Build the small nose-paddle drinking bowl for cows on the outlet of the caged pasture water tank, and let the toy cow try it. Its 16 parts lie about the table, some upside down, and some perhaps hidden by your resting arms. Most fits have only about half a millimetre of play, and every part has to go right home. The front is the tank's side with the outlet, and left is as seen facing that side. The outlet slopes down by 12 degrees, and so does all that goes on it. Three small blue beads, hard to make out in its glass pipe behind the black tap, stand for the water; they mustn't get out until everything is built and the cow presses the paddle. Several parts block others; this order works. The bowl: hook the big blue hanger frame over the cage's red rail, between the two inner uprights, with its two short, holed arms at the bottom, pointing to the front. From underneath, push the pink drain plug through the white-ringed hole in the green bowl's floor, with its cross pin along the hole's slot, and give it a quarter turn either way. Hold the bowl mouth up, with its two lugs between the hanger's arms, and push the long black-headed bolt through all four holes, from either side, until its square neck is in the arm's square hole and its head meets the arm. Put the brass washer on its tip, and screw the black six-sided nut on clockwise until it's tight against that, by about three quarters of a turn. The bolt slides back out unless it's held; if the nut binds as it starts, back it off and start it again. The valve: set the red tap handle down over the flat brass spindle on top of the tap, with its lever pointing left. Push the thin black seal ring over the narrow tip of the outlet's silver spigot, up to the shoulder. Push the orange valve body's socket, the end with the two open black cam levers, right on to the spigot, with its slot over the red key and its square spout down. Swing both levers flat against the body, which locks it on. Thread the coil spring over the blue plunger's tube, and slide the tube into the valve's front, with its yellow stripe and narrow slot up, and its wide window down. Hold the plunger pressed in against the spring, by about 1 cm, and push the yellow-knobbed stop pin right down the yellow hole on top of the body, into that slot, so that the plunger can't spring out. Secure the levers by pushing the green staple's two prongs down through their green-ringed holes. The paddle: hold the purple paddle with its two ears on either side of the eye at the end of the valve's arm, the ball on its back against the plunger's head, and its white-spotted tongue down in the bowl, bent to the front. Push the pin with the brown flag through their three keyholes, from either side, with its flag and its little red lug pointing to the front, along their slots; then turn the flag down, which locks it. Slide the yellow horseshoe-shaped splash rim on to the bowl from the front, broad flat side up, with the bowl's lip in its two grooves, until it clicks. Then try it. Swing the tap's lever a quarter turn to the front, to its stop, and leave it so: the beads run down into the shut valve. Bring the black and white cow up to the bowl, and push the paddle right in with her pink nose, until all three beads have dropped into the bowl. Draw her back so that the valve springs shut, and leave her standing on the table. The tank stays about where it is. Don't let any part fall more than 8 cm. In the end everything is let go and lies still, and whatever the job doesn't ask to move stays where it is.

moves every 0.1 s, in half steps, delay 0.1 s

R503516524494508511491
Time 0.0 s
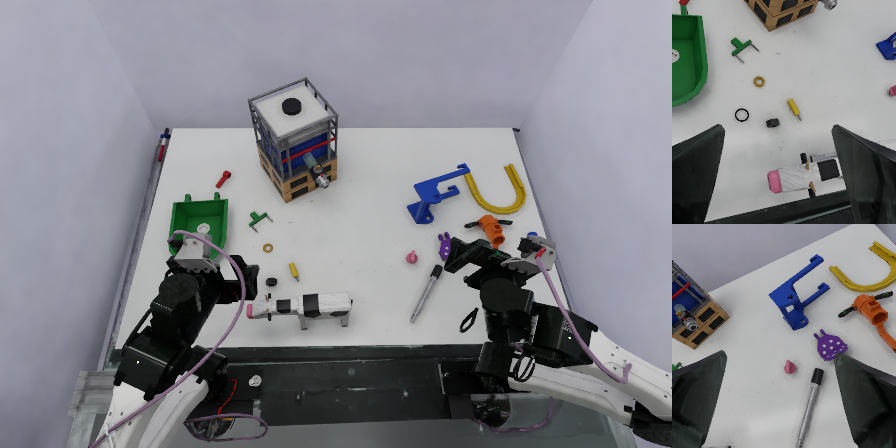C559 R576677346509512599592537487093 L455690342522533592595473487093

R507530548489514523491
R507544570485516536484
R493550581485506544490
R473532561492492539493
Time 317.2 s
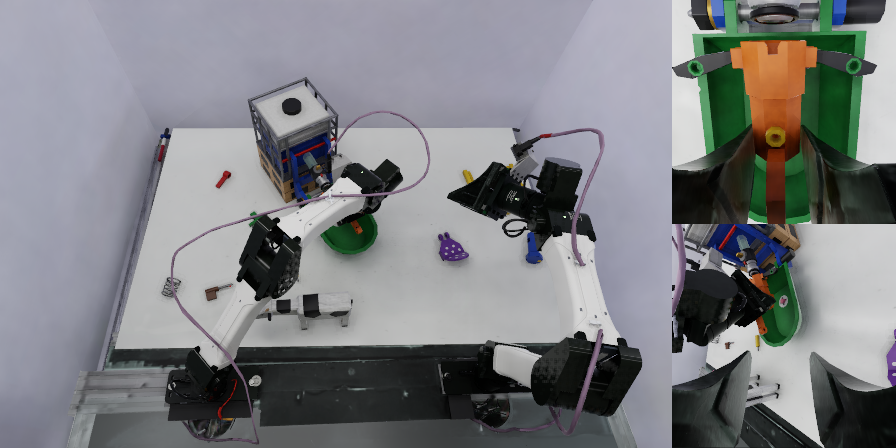C559 R572680378441540570569570519049 L510723395466577554586502550036

L506492501
L506492501
L506492501
L506492501
L504492501
L504492501
L501490506
L498490511
L497488515
L496486517503500495490
L496486519503498495490
L498486519503498493490
L500486518503500493490
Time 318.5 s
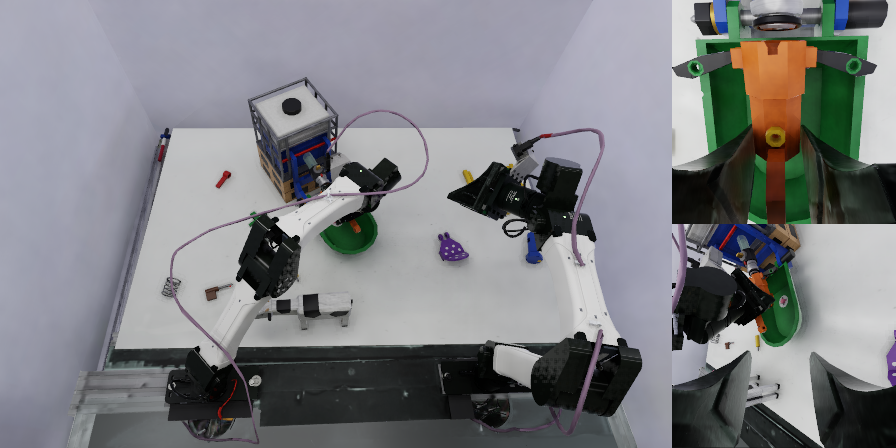C559 R572680378441540570569570519049 L509722396466577554586502551036

L501488514
L503490512
L505492511
L506492509503500493490
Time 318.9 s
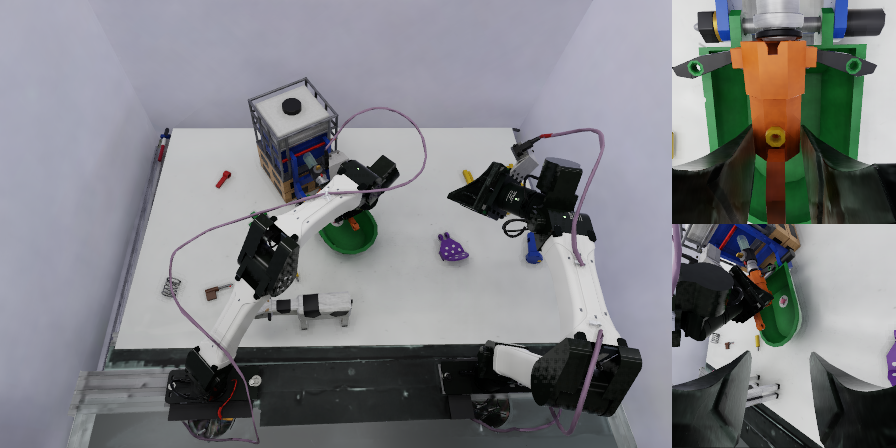C559 R572680378441540570569570519049 L509722397466577554586503550036

L506492509503500493490
L506492509503500493490
L505492505
L505492503
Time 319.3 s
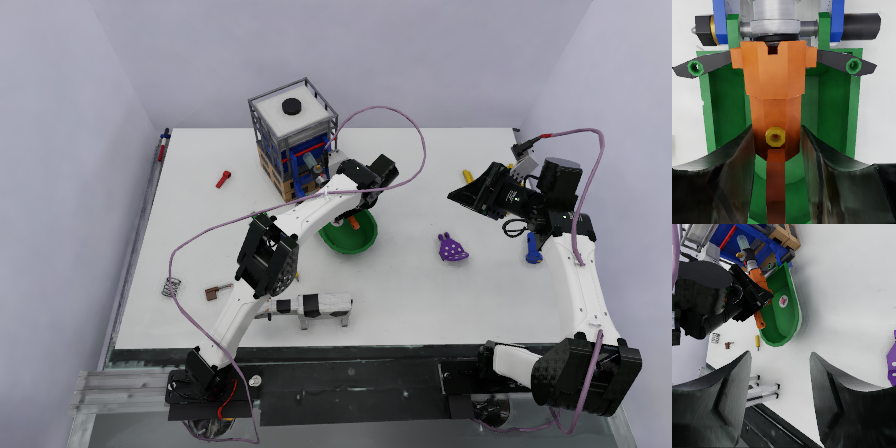C559 R572680378441540570569570519049 L509722398467577555586501550036

L504494501
L502494500
L502496500
L500496498
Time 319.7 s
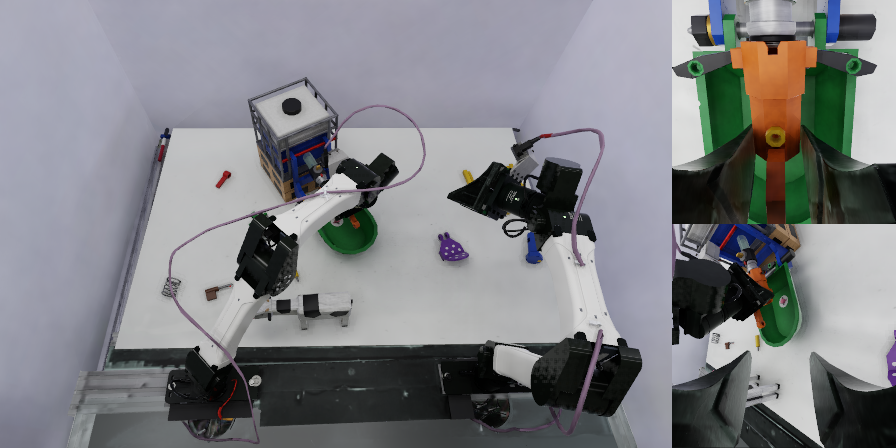C559 R572680378441540570569570519049 L510722398468577555586500550036

L500494500
L500496498
hold
hold
hold
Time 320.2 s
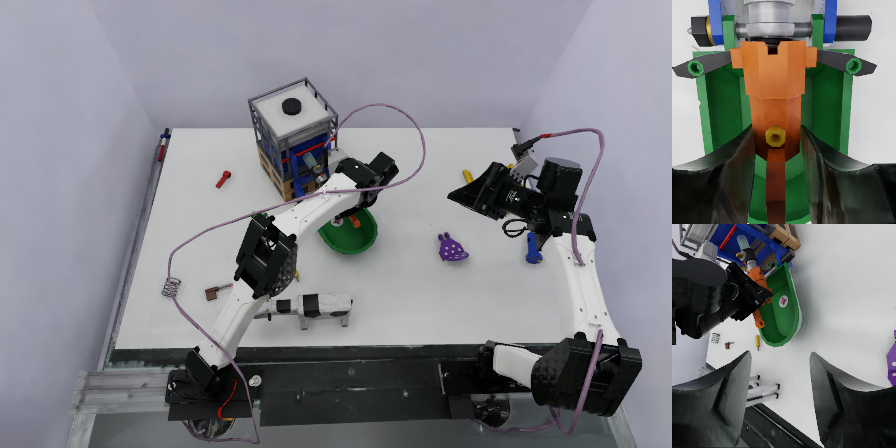C559 R572680378441540570569570519049 L510720398469577556586499550036

L498504498
L498504498
L503506493
L506506489
L508506488
L506506489
L502506489
L499506494
L495506497
L495504497
L496504499
L498504498
L498504498
L498504498
L498504498
L498504498
L498504498
L498504498
L498504498
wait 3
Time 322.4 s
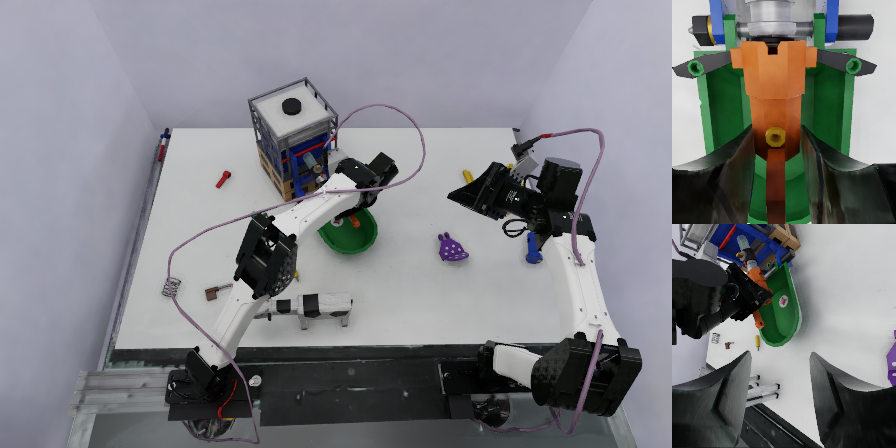C559 R572680378441540570569570519049 L509721398468577555587499550036

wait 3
L497500505
L495498507
L492498512
L491496516
L492494520
L490494521
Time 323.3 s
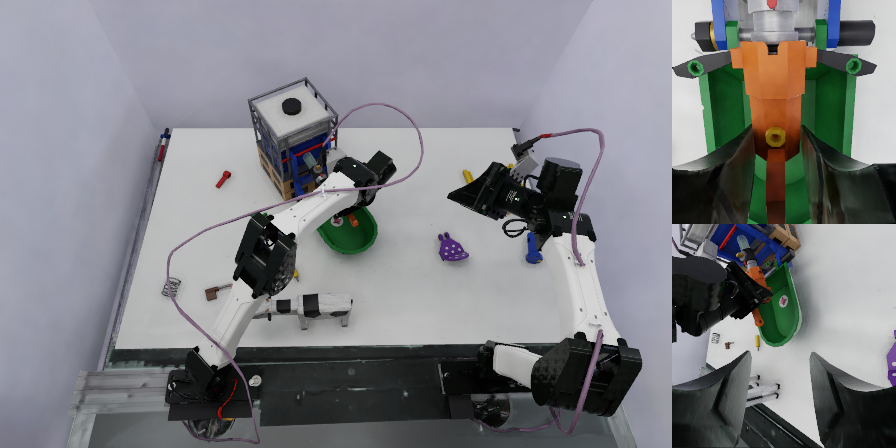C559 R572680378441540570569570519049 L508721399468577555587500550036

L487492525
L487496525
L490498521
L490496521503498503490
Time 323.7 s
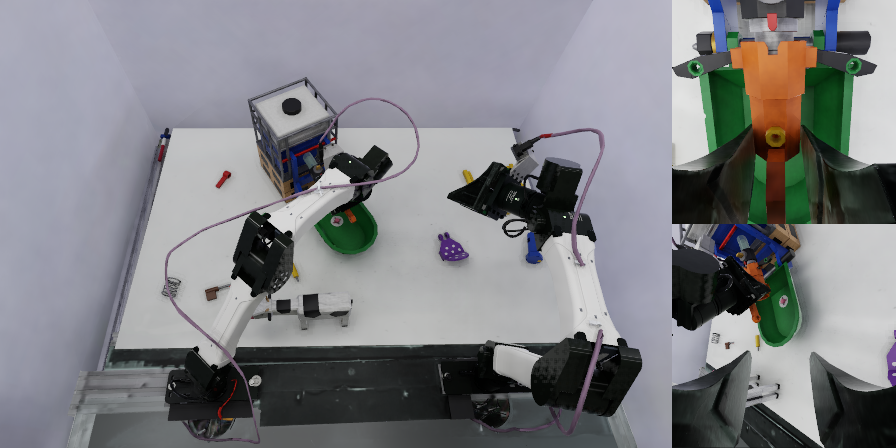C559 R572680378441540570569570519049 L507720401470578555587498550036

L487496523503496505490
L486496521506496507490
L483494526508494507490
L481492527510494508490
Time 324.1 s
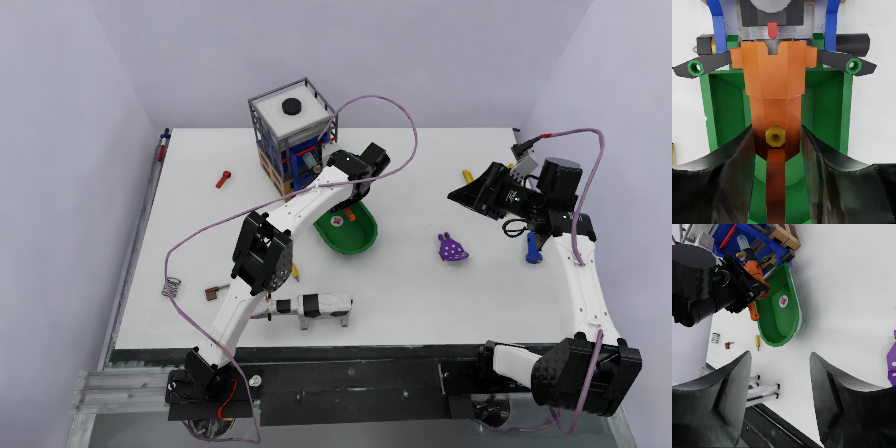C559 R572680378441540570569570519049 L507719402471579554587498549036

L481492527510492508490
L481492527510492508490
L481492527510492508490
L481492527510492508490
L483492524510494508490
L484494522508494508490
L487496517508496508490
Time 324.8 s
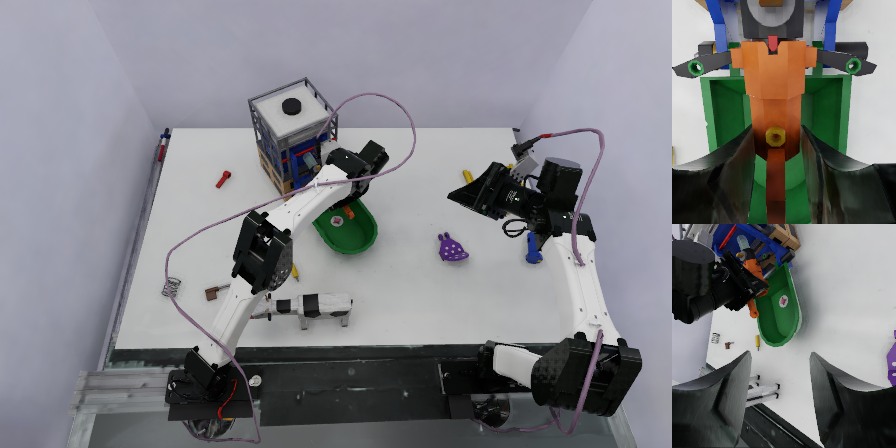C559 R572680378441540570569570519049 L506719403470578554587498550036

L487494515508496507490
L489494513507496505490
L489496513507496505490
L489496513507496505490
L490496512507496505490
L490496512507496505490
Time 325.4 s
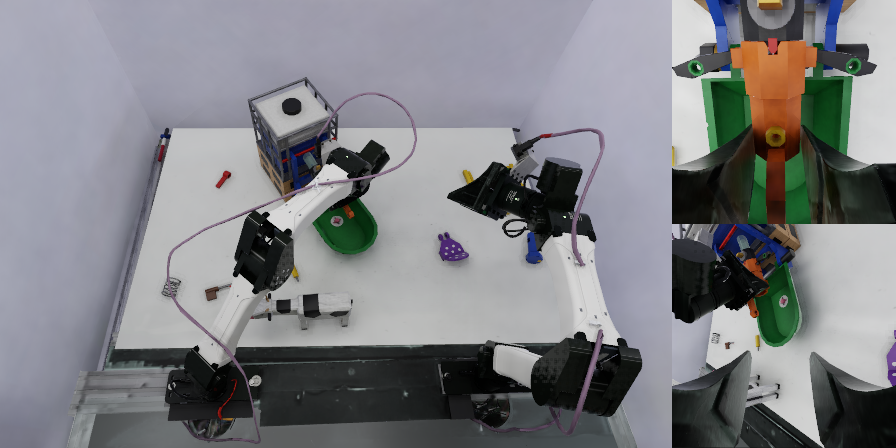C559 R572680378441540570569570519049 L506719403469578554586499550036

L490496512507496505490
L490494512507496503490
L492494512506496501490
L492494512504496501490
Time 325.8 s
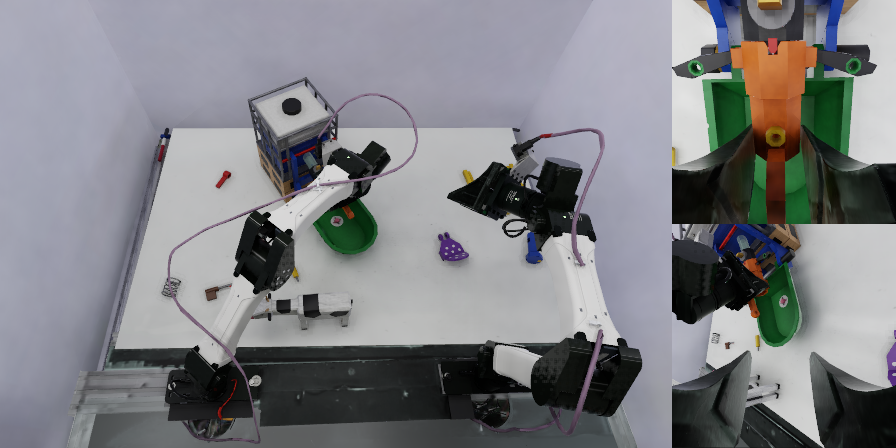C559 R572680378441540570569570519049 L506719403468577555586500550036

L492494512504496501490
L492494512504496501490
L492494512506498501490
L492494512
R481510515488498509495 L492494512
R463518527475496518495 L492494512
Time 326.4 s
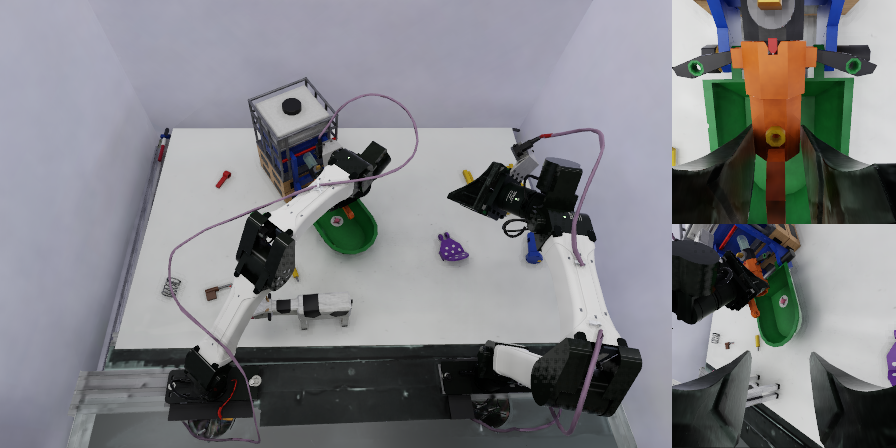C559 R572680378441540570569570519047 L506719403467577555586501550036

R448528542462494525490 L492494510
R442528552457496528494 L492494510
R441522556459498529490 L492494512
R438518555459500529493 L492494512
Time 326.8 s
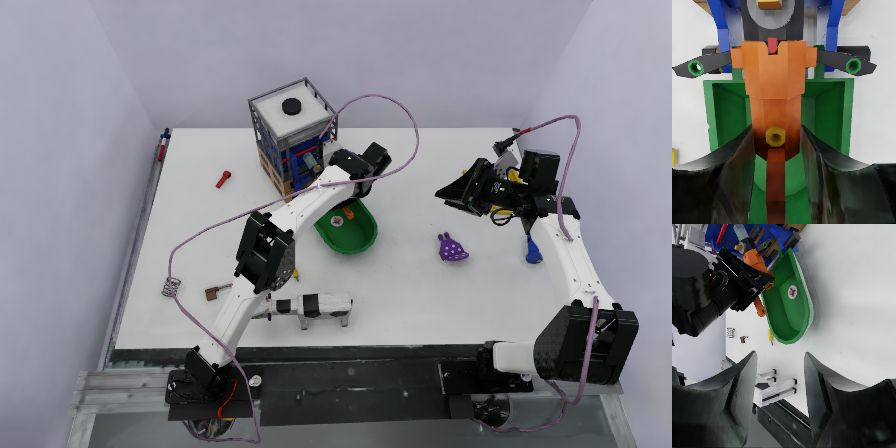C559 R564687384434547559560580504037 L506719403467576555586501550036

R436516555459502529489 L492494510
R433516558457502530493 L492494510
R431518560457504530488 L492494510
R430520563457504530492 L492494510
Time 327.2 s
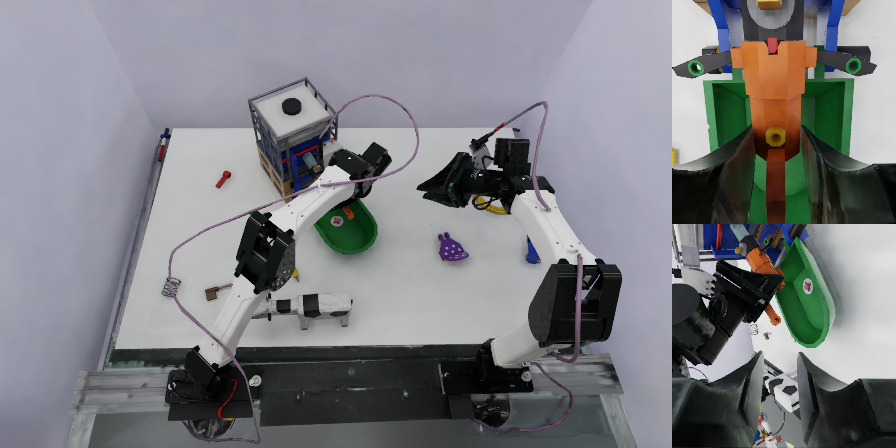C559 R555692392429550549550586485024 L506719403467576555586501550036

R450512544468504521495 L492494510
R450512544470504521492 L492494510
R447512547468506521492 L492494510
R451508546473504518495 L492494510
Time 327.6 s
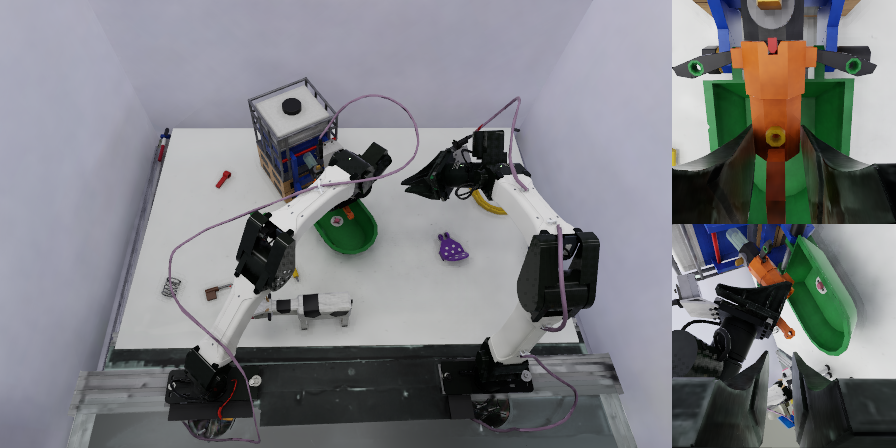C559 R547695399425551543541586469011 L506719403467576556586501550036

R443520548469504519495 L492494510
R441522548467506518495 L492494510
R445516549471506517500 L492494510
R438522551469506517495 L492494510
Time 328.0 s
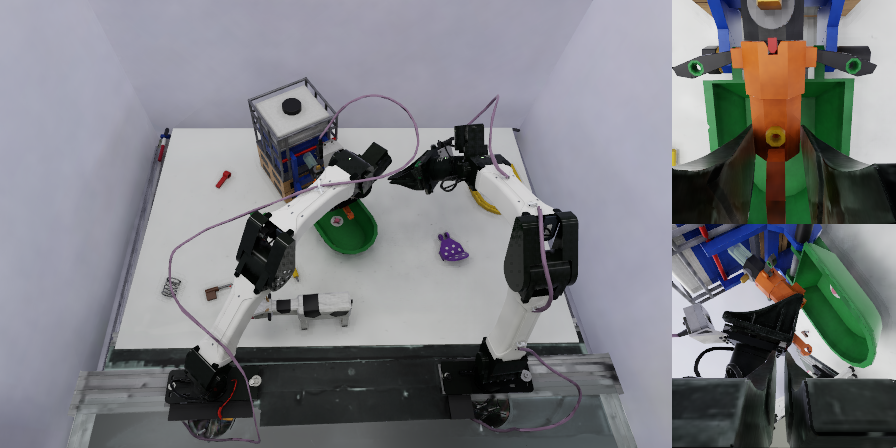C559 R539700407423551537534583455004 L506719403467576556586501550036

R436524551467508518500 L492494510
R436524553469510517500 L492494510
R433528556469510517500 L492494510
R436528553469510517500 L492494510
